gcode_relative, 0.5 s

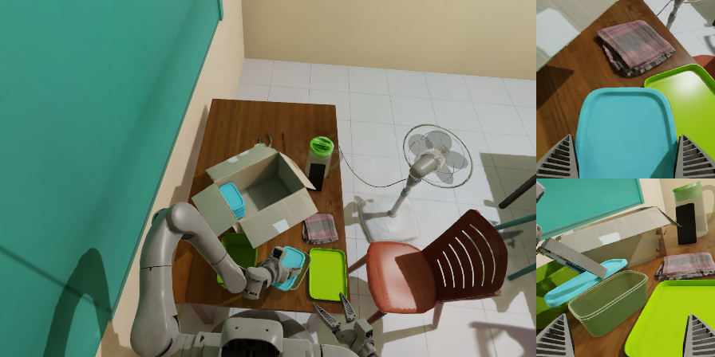R 261 -257 112, 82 51 -28, 44 -86 -28, 118. L 397 -94 114, 49 -35 -79, -43 -89 13, 106. Camera -80 -32 1420, 57 3 -82, 7 -100 1

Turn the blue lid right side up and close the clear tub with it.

T1 G91 G1 X-1.1 Y-2.9 Z-4.0 A-1.9 B-0.6 C0.1 S119.7
T2 G91 G1 X-7.0 Y3.7 Z-8.6 A1.6 B-0.5 C-0.3 S103.1
